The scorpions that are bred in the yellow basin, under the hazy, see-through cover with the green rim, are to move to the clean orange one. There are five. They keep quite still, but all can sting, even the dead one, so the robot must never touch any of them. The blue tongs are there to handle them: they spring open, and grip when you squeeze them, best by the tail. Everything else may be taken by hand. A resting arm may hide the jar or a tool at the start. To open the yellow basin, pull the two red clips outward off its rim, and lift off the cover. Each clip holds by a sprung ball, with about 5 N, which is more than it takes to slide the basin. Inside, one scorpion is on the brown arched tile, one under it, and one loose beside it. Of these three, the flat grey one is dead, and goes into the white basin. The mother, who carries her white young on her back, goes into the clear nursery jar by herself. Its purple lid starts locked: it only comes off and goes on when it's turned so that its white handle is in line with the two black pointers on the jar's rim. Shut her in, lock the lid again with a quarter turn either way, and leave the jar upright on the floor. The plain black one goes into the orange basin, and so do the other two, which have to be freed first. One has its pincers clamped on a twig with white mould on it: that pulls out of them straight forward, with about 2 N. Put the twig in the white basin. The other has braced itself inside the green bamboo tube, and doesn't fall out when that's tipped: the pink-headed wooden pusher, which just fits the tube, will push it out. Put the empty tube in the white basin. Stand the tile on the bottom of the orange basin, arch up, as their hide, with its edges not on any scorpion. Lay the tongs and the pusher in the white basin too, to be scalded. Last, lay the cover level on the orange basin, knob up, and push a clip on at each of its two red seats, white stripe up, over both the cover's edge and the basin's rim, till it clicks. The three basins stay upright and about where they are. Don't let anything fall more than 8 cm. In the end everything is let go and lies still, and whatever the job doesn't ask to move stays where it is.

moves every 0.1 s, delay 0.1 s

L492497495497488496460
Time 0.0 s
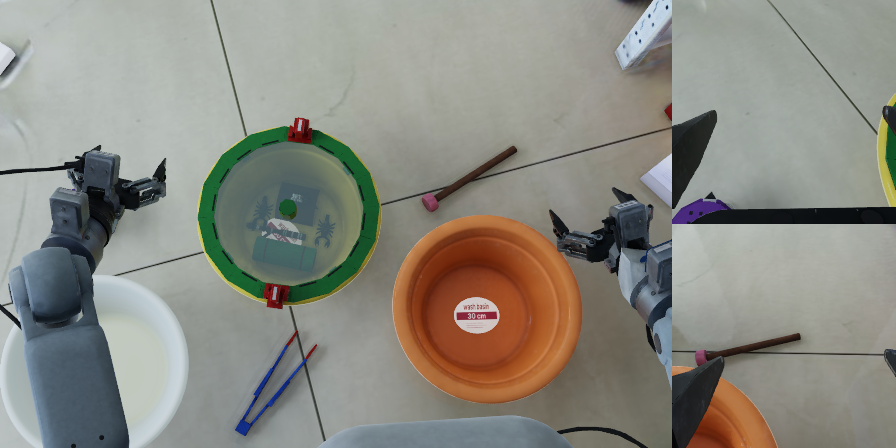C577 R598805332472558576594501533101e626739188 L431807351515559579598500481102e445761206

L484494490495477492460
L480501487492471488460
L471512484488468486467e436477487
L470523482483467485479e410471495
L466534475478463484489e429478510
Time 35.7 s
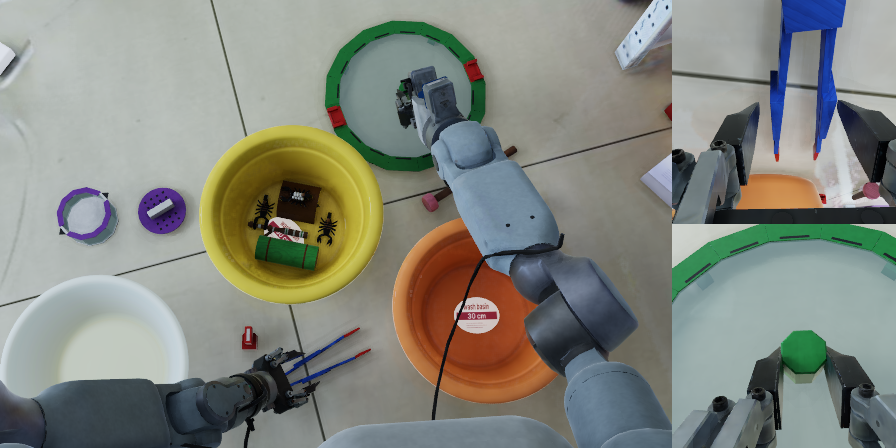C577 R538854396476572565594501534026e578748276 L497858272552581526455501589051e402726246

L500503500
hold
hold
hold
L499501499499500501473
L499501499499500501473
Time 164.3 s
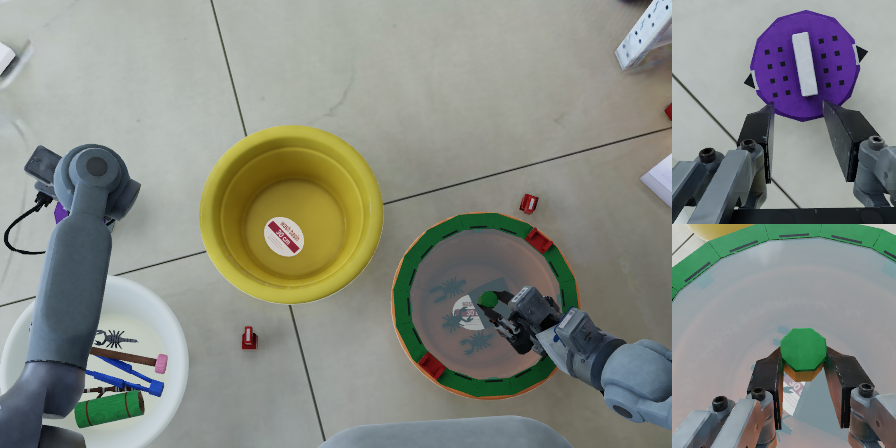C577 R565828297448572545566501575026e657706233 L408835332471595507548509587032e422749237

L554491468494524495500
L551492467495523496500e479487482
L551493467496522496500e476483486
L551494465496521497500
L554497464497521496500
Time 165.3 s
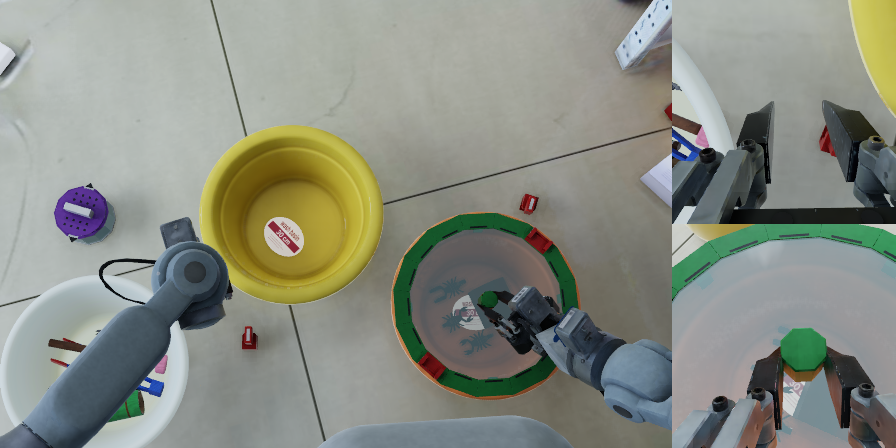C577 R565828297448572545566501575026e657706233 L458833295491599505596508528032e409741223

L536518472498521495500e492491511
L522521484499518496500
L506513496500509499500
L501504499e498497506
L502499503e498497506
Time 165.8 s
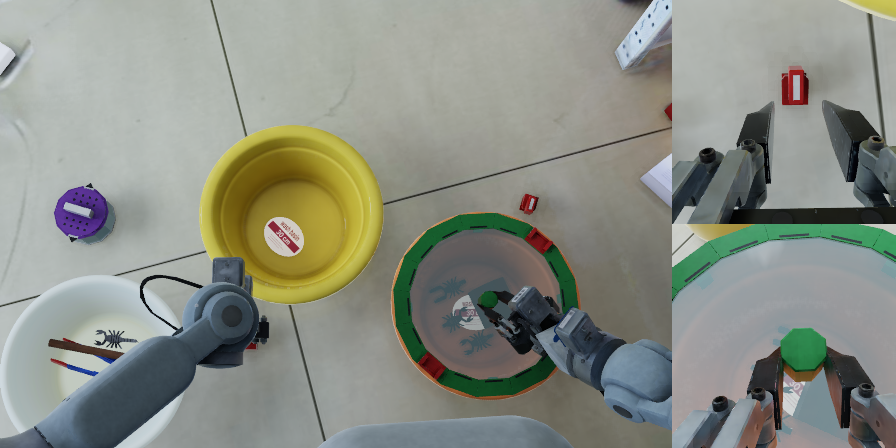C577 R565828297448572545566501575026e657706233 L472841284498600503600502501032e407739224

L500498503
L500498503
L500498504
L500498504
L500498503
L501498503
L501498503
L501498503
L501498503
L501498503
L501498503
L501499502
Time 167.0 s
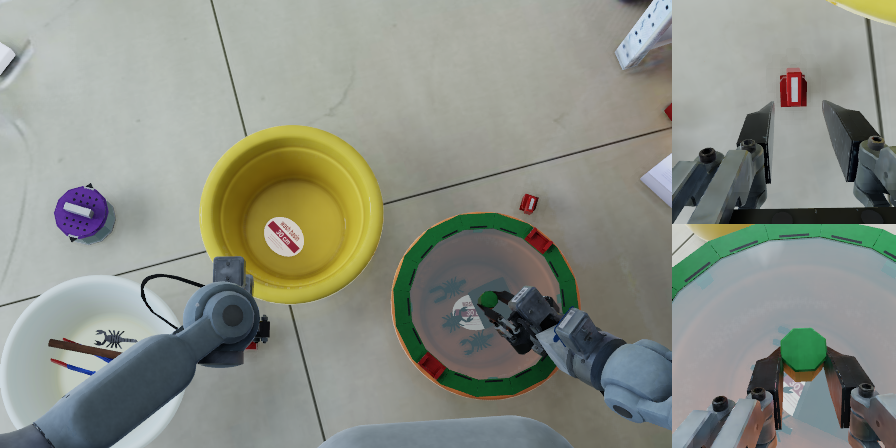C577 R565828297448572545566501575026e657706233 L472841285498600504600502500032e407738225

hold
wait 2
L500509501
L499519501
L498526500e502500513
L498527499e501498517
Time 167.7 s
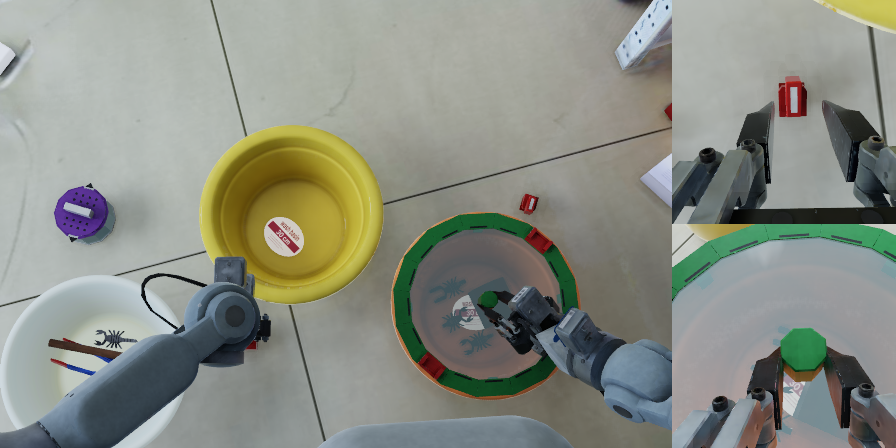C577 R565828297448572545566501575026e657706233 L472844286499600505600501500032e408739226

L497520501
L497515501
L500508501
L499503500e498497507
Le498496507
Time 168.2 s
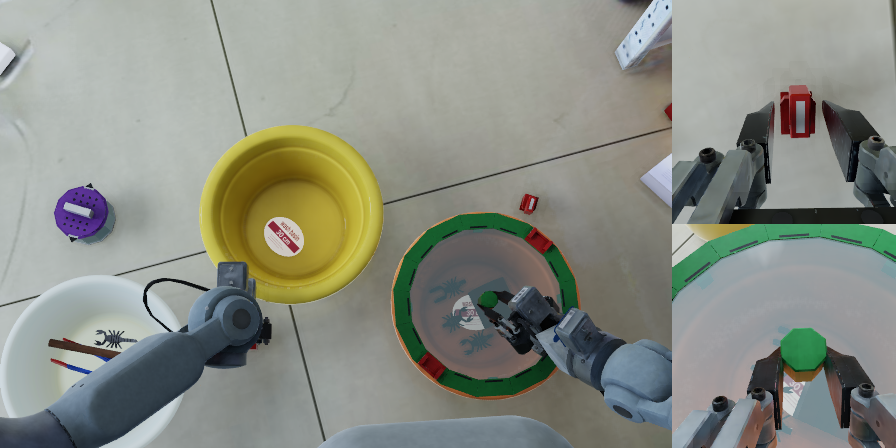C577 R565828297448572545566501575026e657706233 L471853285499600504600501500032e408739230

hold
hold
hold
L499500500500500500468
L500500500500500500468
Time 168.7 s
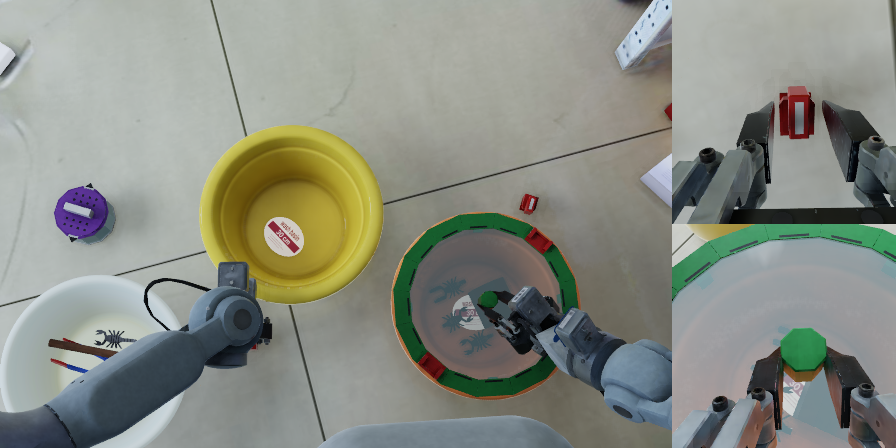C577 R565828297448572545566501575026e657706233 L472853285499600504600501500026e408738232

L500500500500500500479
L500500500500500500489
L500500500500500500489
L500500500500500500489
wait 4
L502484500500503500490
L504468499500505500490
L529463493501512500490
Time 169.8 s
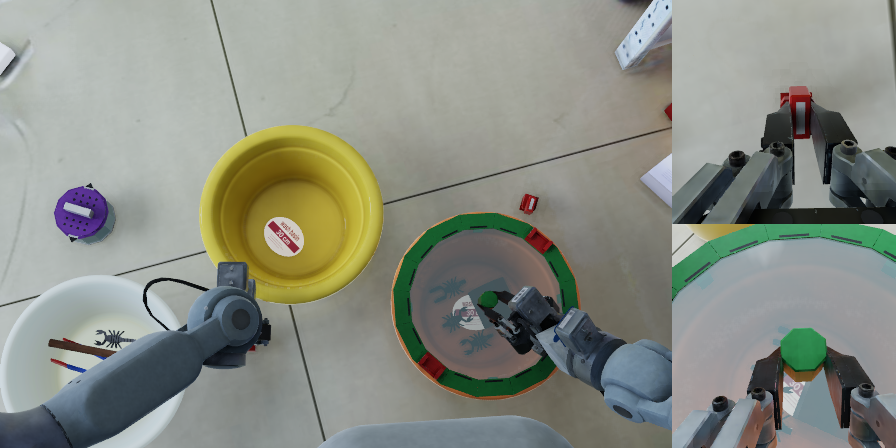C577 R565828297448572545566501575026e657706233 L471850285498600503600502498012e408738233

L552467486501518499490e509503523
L569473478500519498490e519510530
L565478479500518499490
L567480476500517498490
L565481475500517499490
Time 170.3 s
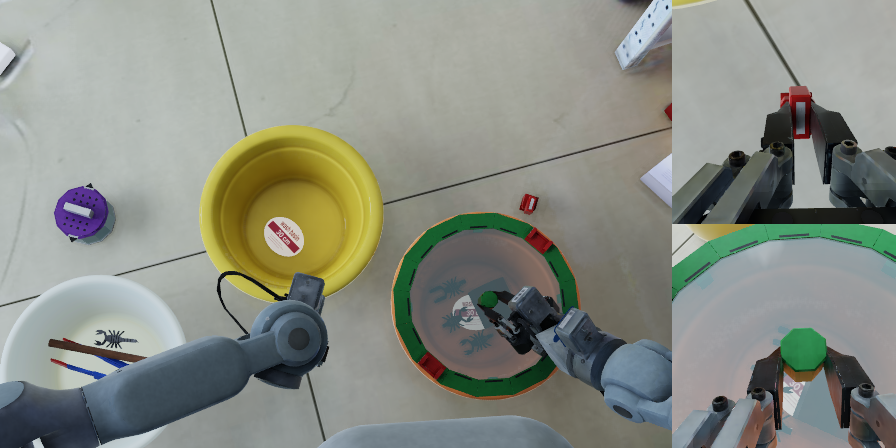C577 R565828297448572545566501575026e657706233 L497836277499600504596502470012e415741242

L565480474500517499490e542515534
L564480475500518499490e545511539
L560482481501519500490
L560485482500519500490
L543495493500515500490e541495537
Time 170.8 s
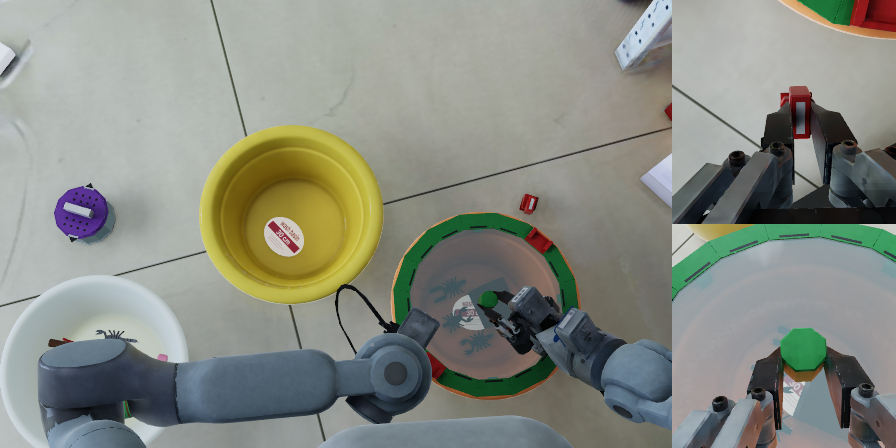C577 R565828297448572545566501575026e657706233 L526827266501600504584501445012e434749255

L527502506502511500490e528488533
L509505508502505501490
L503502502
hold
hold
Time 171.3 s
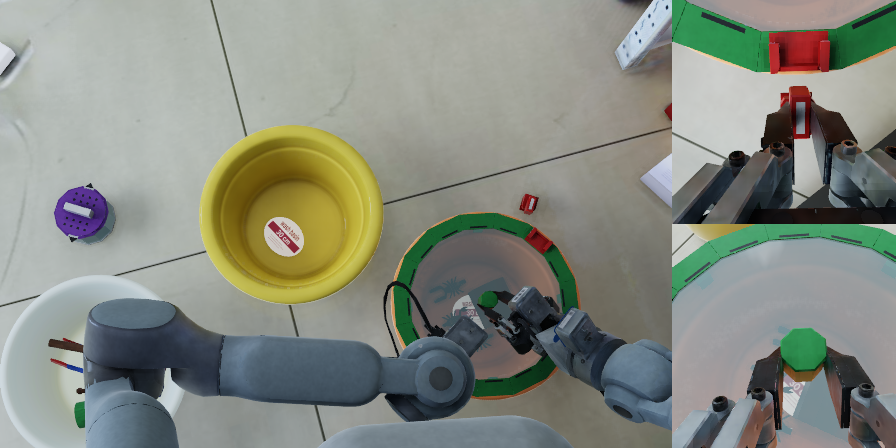C577 R565828297448572545566501575026e657706233 L539826265502600505574502433012e447747268

hold
L502500501
L503501502500500500490
L505501504e508487520
L506500505e510482527
L504499509
L504500506
L505500504e510485519
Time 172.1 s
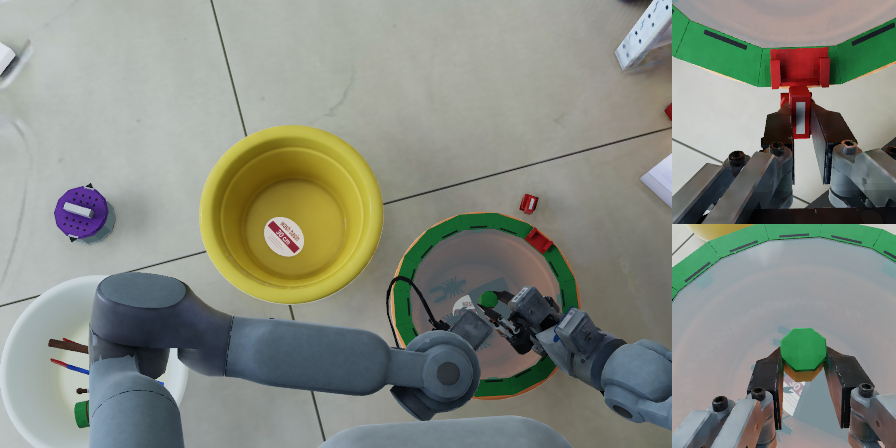C577 R565828297448572545566501575026e657706233 L541826267502600505574502433012e449742274

L505499504e511480524
L502498507
L502498504
L504497503e510483518
L505497506e513477523
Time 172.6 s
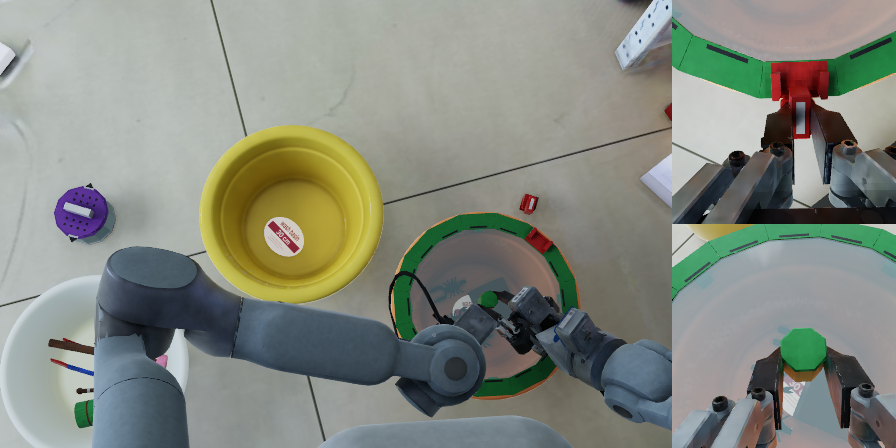C577 R565828297448572545566501575026e657706233 L542826268502600504574501433012e452736281

L505498511
L507498512
L508498510e511487512
L508499509e512485513
L505499507
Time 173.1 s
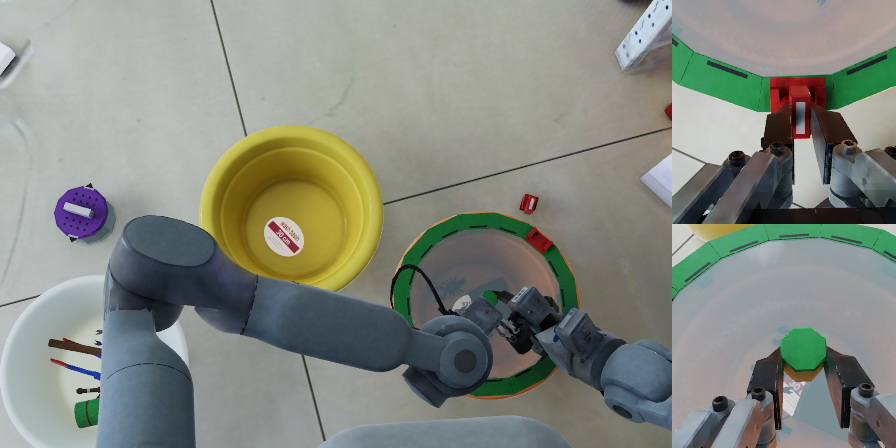C577 R565828297448572545566501575026e657706233 L544826271502600503574501433012e456730288

L504498505
L501499502
L499500499
hold
hold
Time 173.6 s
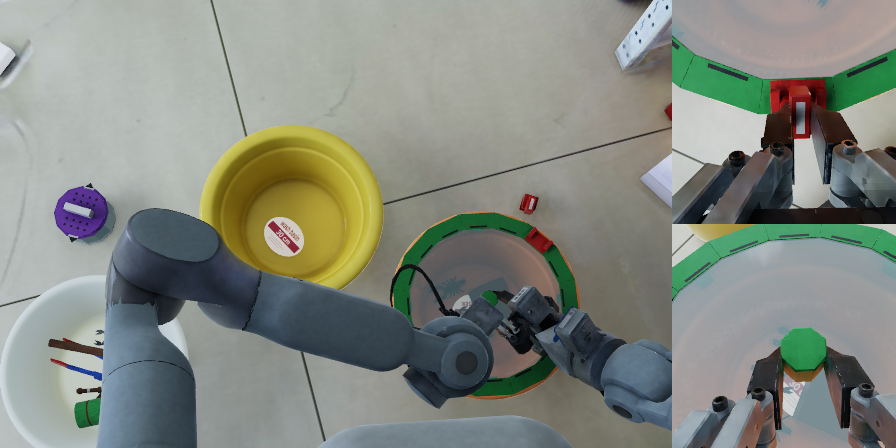C577 R565828297448572545566501575026e657706233 L544826271502600504574502432012e457728290

hold
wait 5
R501500500500500500520
R501500501500500500520
R501500501500500500518
R502498505501500500506
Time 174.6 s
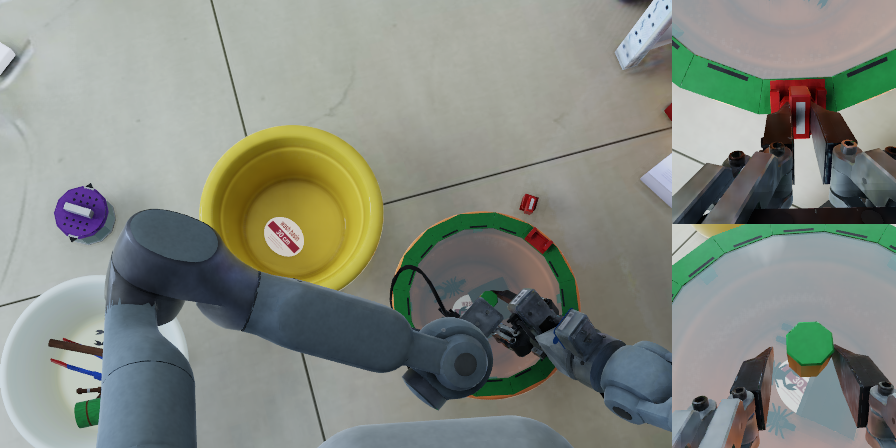C577 R565829296448573544566502575042e657705233 L544826271502600505574502433012e457728289

R502485505
R502472506
R504463514504490491500
R507461522507479482500
R511467535508474480500
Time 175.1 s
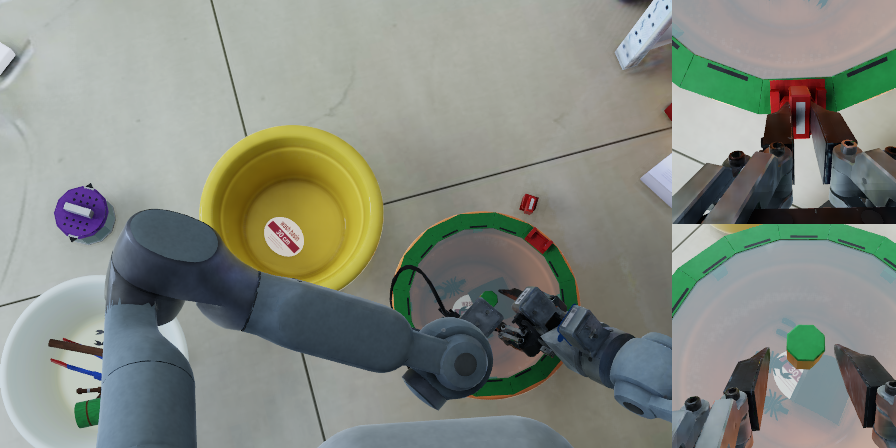C577 R568821295451578539557495582045e659699234 L544826271502600505574502433012e457728289

R514478539507472480500
R520489545506471480500
R522495548505470481500
R524501550504470483500
R525505549503469484500
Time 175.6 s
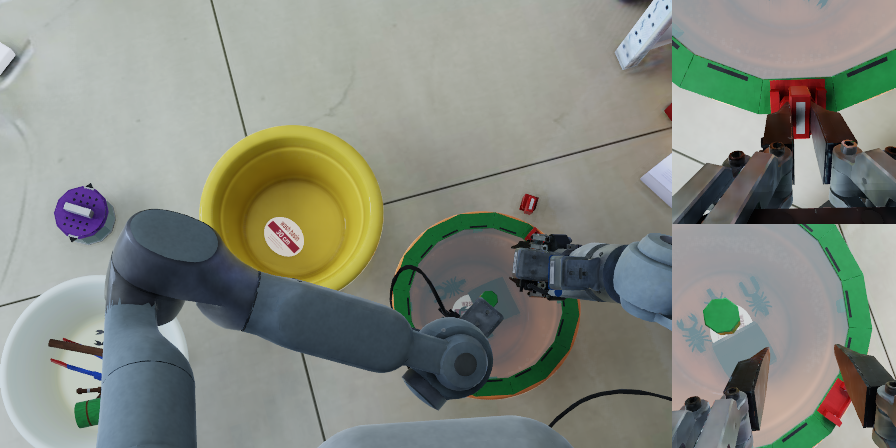C577 R576816311464591521500477597045e657700242 L544826271502600505574502433012e457728289

R525512546502468485500
R525515546501468486500e479526537
R524521543499468487500e474527540
R522523542498468488500
R522527539497468489500
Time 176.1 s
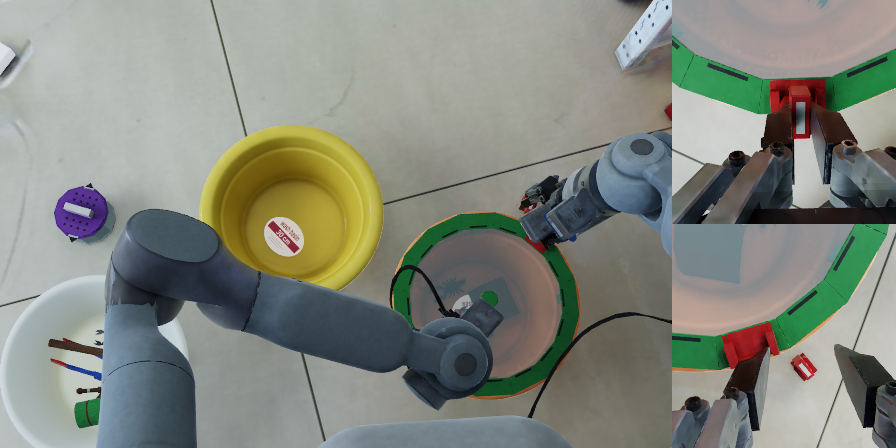C577 R585825329481598503437485577045e646712261 L544826271502600505574502433012e457728289

R521531534495467490500
R517533524494471492500
R513533517494475494500
R510519510497487497500
R507504506
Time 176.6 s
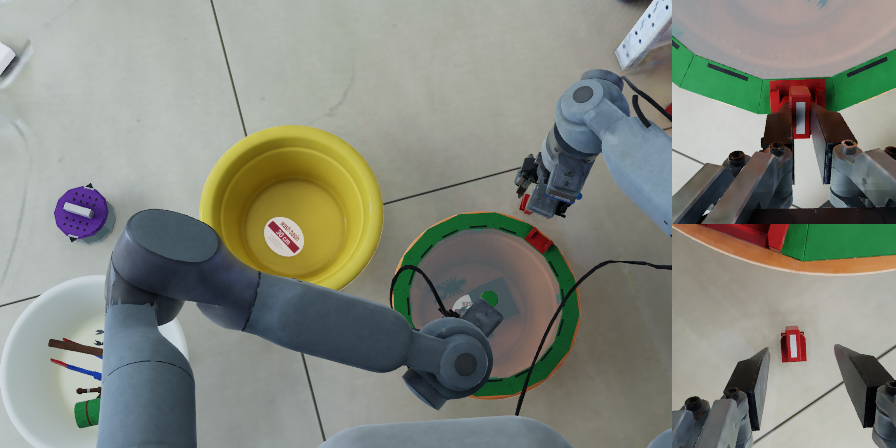C577 R591841340497599487406501534045e628720280 L544826271502600505574502433012e457728289

R505497505
R501497504
R501497504
R501497504
R501497504
R500498504
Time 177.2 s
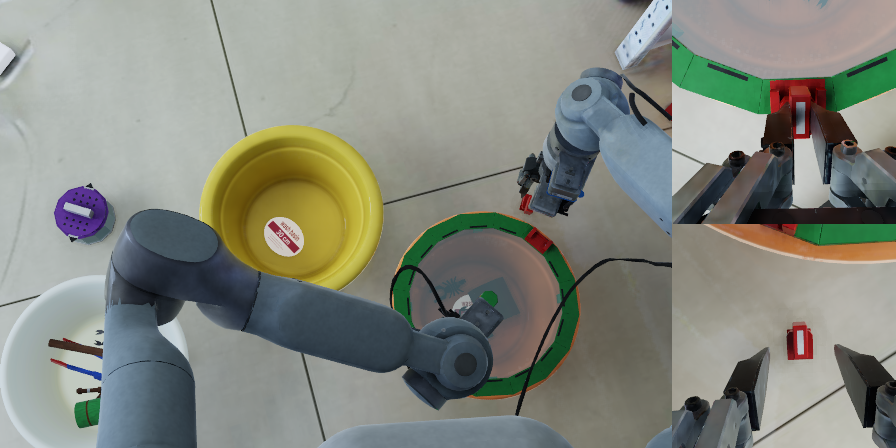C577 R592842341498599487406502533045e627720281 L544826271502600505574502433012e457728289

R499498503
R500499502
hold
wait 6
R500510500500500500485
R500519501500500500485
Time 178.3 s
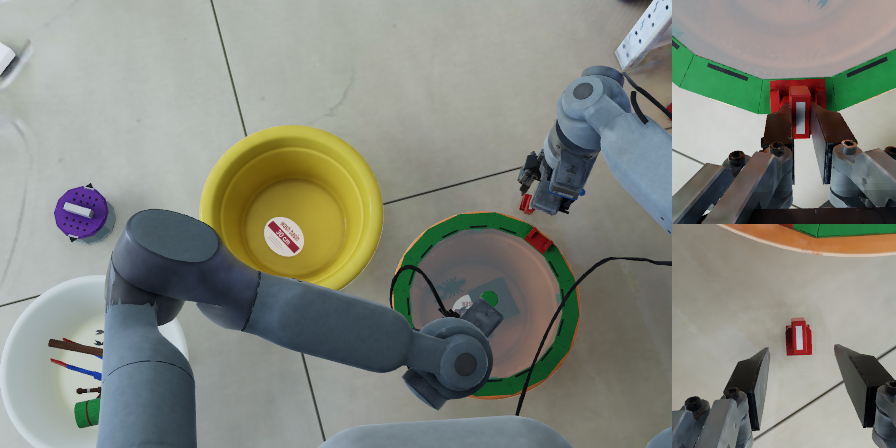C577 R592842342497599488406501533043e626720281 L544826271502600505574502433012e457728289

R500526497499500500489
R502528494
R503523494e489502507
R503517495e492498508
R505508499
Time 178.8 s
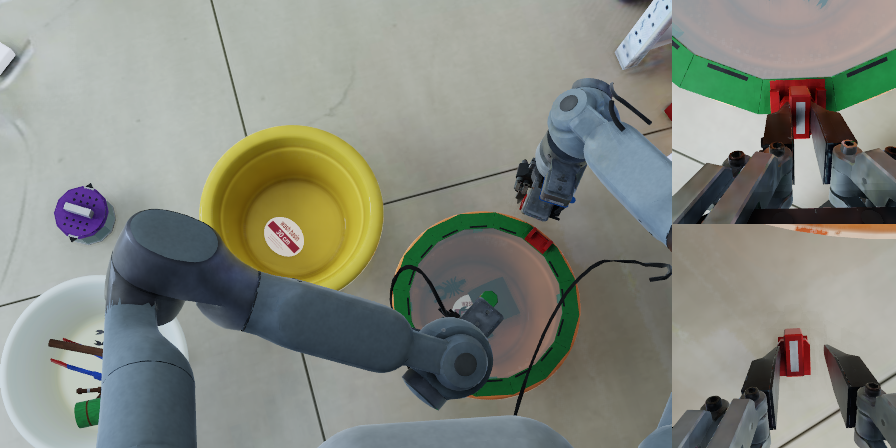C577 R591853342496599488406501533031e620724283 L544826271502600505574502433012e457728289

R502503499
hold
hold
hold
R500501499500500500469
R500500499500500500469
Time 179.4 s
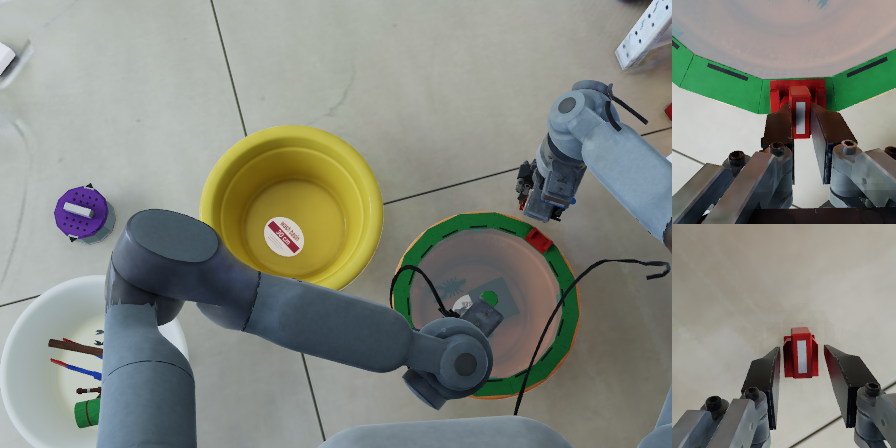C577 R592854342497599488406501533025e619724284 L544826271502600505574502433012e457728289

R500500499500500500480
R500500499500500500489
R500500499500500500488
R500500499500500500488
hold
hold
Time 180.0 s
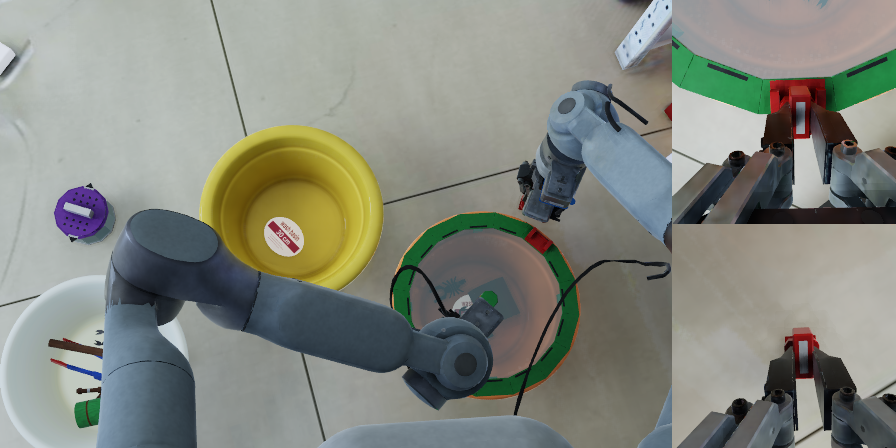C577 R592854342497599488406501533012e621723284 L544826271502600505574502433012e457728289

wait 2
R500487499
R501473498
R500456492501506500490
R498447483501512500490
R502449475501517501490
R504454473501522502490
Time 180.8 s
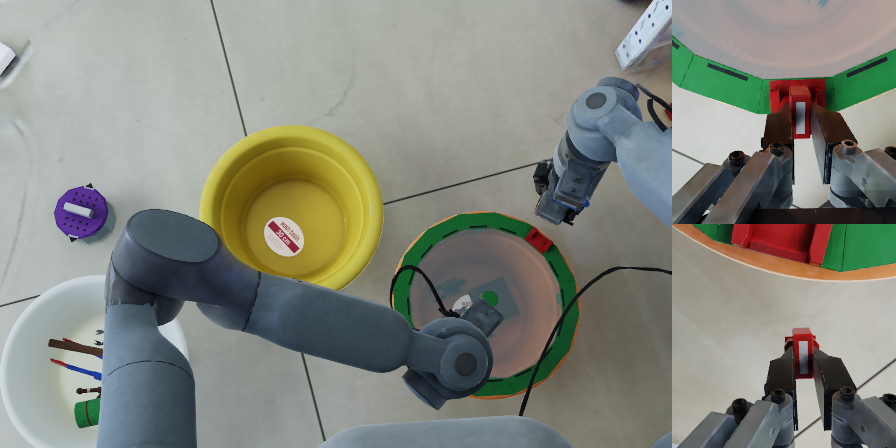C577 R595837335497599488412503547012e633715278 L544826271502600505574502433012e457728289

R501472477501518501490
R494488483500513501490
R491497490499506501490
R499498498
R499499501
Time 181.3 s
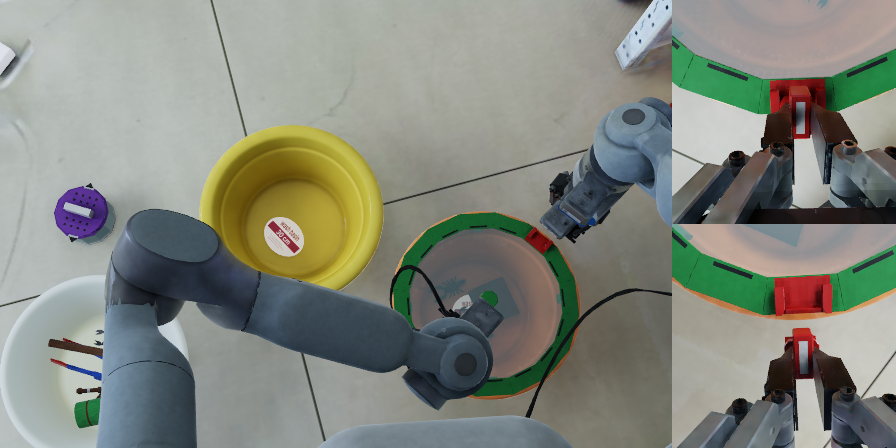C577 R596827327493599489426502567012e644709268 L544826271502600505574502433012e457728289

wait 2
R498500500
R496500499
R494501497
R494501495
R494501494
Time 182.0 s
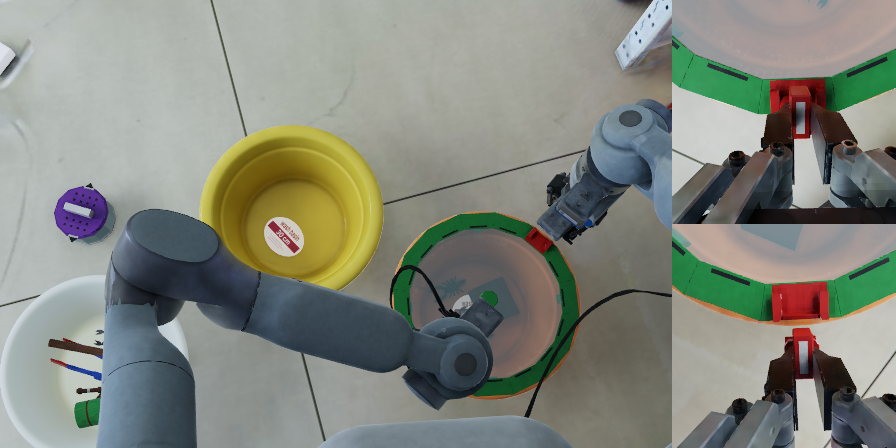C577 R595827326493599490426502567012e644709268 L544826271502600505574502433012e457728289

R495501495
R497500496
R498500496
R498499495
R497498495
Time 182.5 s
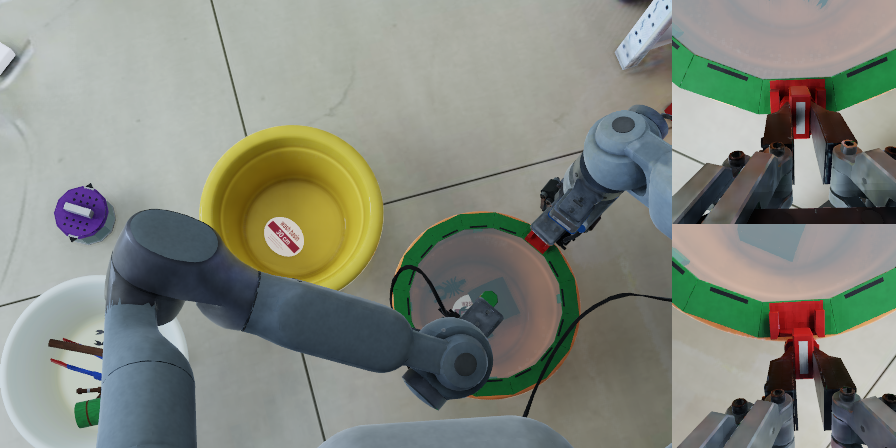C577 R592826324493599490426502567012e644709268 L544826271502600505574502433012e457728289

R495499495
R494501495
R493502493
R493501492
R492501491
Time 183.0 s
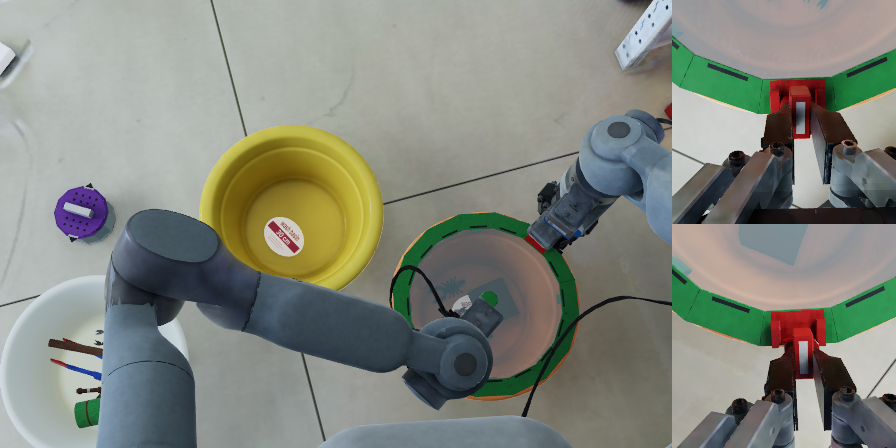C577 R591826323494599490426502567012e644709267 L544826271502600504574502433012e457728289

R491502491
R493502493
R496501497
R499501499
R502501502
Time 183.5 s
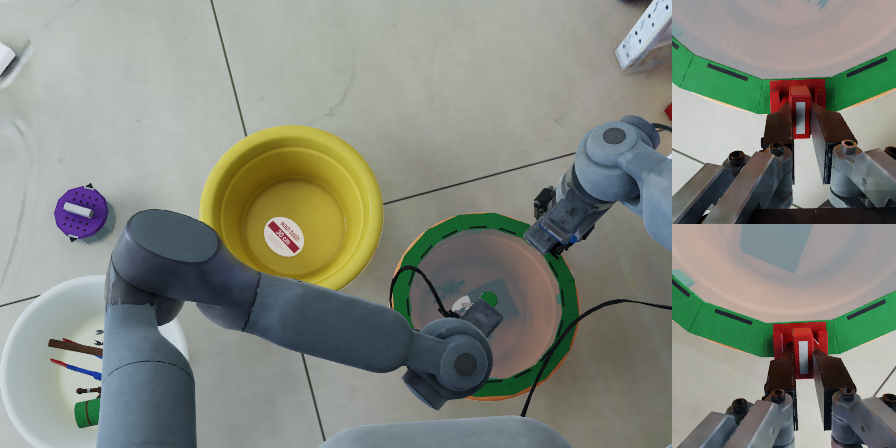C577 R590826321494599490426502567012e645709267 L544826271502600504574502433012e457728289

R502501502
R501500502
hold
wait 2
R500500502501501500518 L500500500499499501518
R500500502501501500518 L500501499499499501518
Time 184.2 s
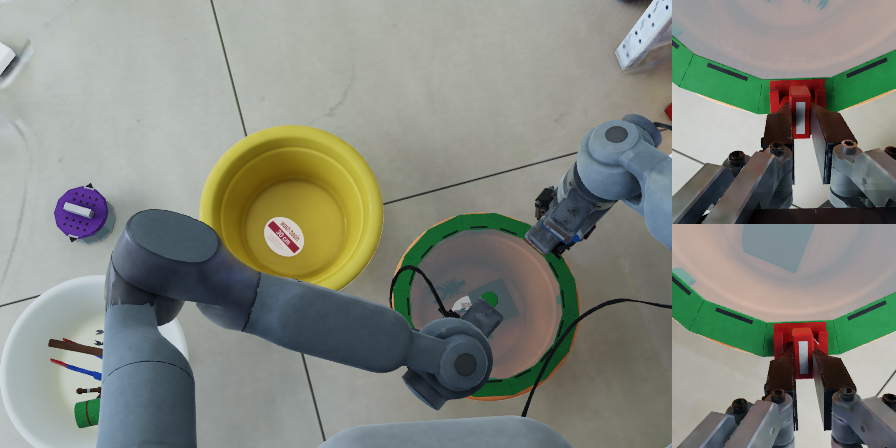C577 R590827321493599489426502567012e645709267 L544826271502600504574502433012e457728289

R501500501501500500515 L500501499500500500515
R501500500500500500505 L500501498500500500505
R501488499 L499488497e501491506
R501476499 L499476497e501484511
R514466506 L488466504
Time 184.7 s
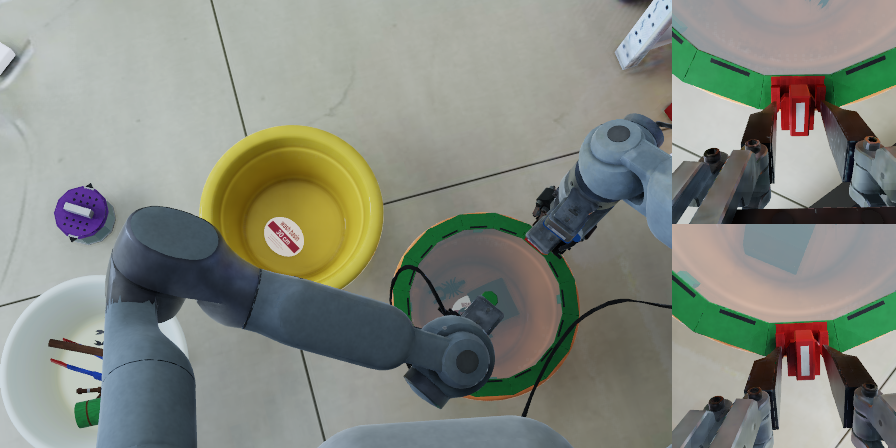C577 R590824321493599489426502567028e646708266 L544823271501600504575502434028e456726291

R526464510 L475464508
R533469511 L468470510
R529476510 L471476507e473464511
R517488505 L483487502e487474509
R508496503 L493495502
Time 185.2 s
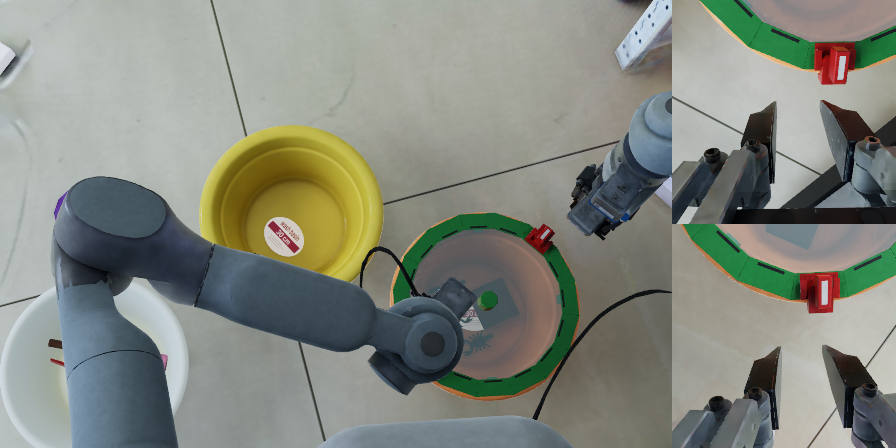C577 R602810325492599490426501567028e650700262 L533809274502600504575501434028e446714295

L498501497
L498501497
L498501498
L498501498
L498501498
L498501498
L498501498
L499500498
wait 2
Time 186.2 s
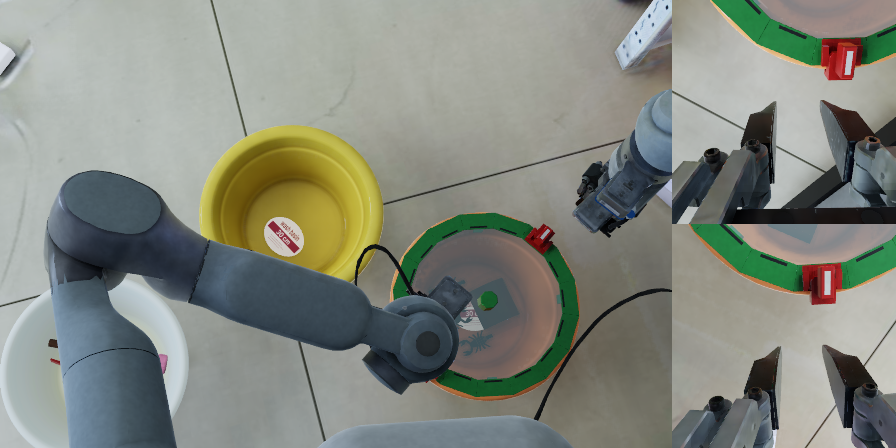C577 R603809325493599490426501567028e651700261 L532809274502600504574502433028e445711296

hold
hold
hold
hold
hold
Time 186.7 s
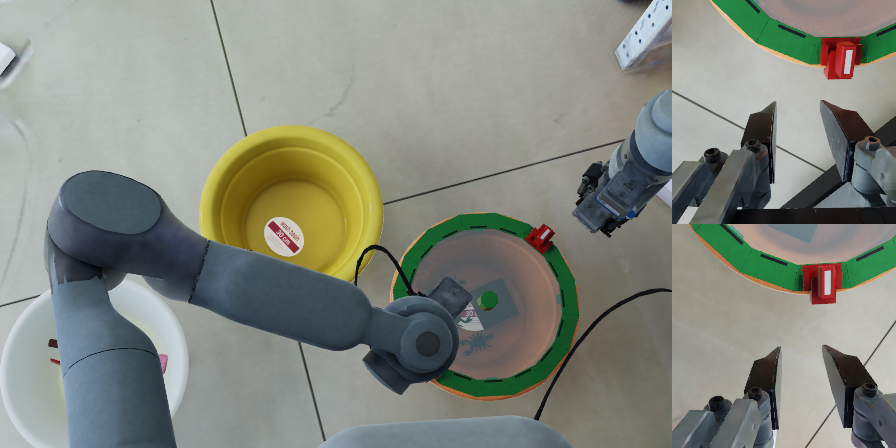C577 R603809325493599490426501567028e651700261 L532809274501600504574502433028e445711296

hold
hold
hold
hold
hold
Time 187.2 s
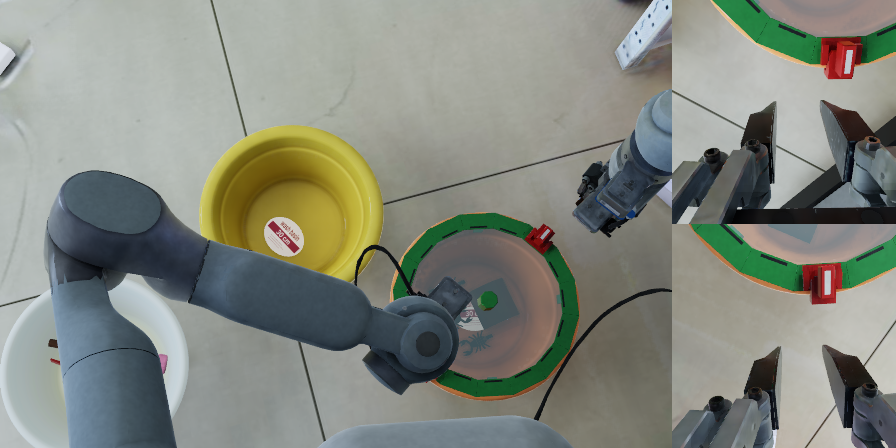C577 R603809325493599490426501567028e651700261 L532809274501600504574502433028e445711296

hold
hold
hold
hold
hold
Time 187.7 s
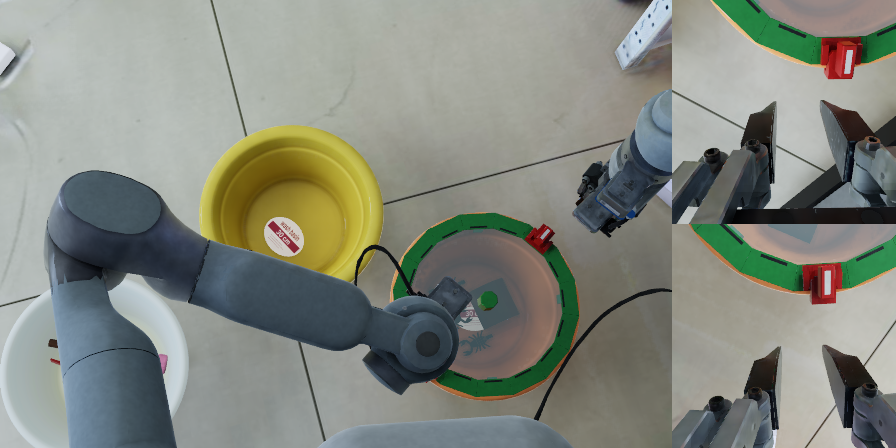C577 R603809325493599490426501567028e651700261 L532809274501600504574502433028e445711296

done
